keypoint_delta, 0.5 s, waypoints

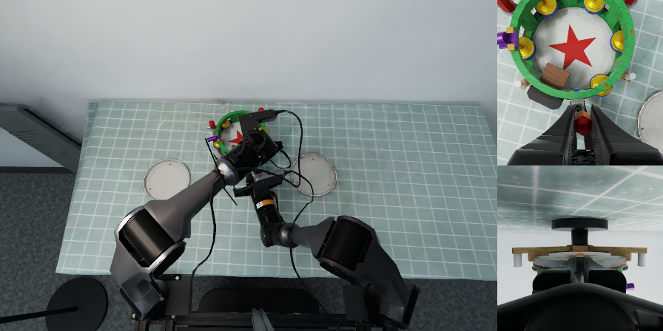R 7 783 322, -28 25 93, -96 0 -29, 8. L 8 688 330, -6 92 38, 98 -2 21, 15. Camera 851, 0 92 39, 100 0 0

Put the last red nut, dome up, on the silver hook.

R500500500492500498508500502 L499502505480501496509500502
